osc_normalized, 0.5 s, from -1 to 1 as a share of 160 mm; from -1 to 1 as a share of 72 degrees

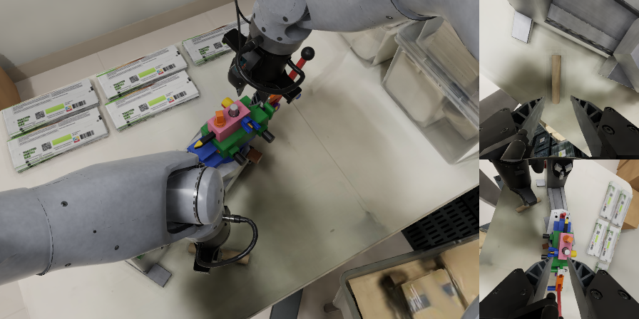R 470 -176 250, 14 22 -97, 93 31 21, 23. L 310 -48 70, -10 -15 -98, 79 -61 1, 43. Camera 117 23 809, 41 -21 -89, -47 -89 0

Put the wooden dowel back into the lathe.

[-0.005, -0.008, 0.003, 0.004, -0.003, 0.019, 0.41, 0.000, 0.002, -0.025, 0.009, 0.003, -0.009, -0.07]
